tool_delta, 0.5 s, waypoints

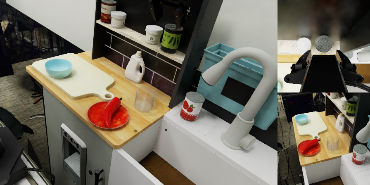R 86 114 476, 36 86 37, 75 -3 -66, 54. Camera 331, 9 56 83, 99 -16 0

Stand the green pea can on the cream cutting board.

R509497526501499500501
